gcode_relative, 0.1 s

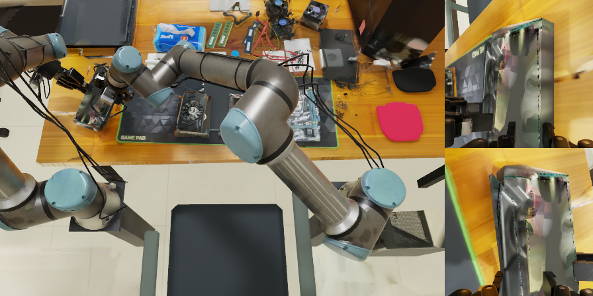R 396 413 61, 16 46 -87, 30 82 48, 46. L 420 500 63, -17 -68 -71, 18 69 -70, 32. Camera -254 5 1121, 38 1 -92, 0 -100 -1

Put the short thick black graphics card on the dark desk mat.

T1 G91 G1 X-0.6 Y-6.2 Z-0.1 A0.1 B-0.1 C0.4 S45.4
T2 G91 G1 X-1.1 Y-5.5 Z0.0 A0.0 B0.0 C0.5 S32.1
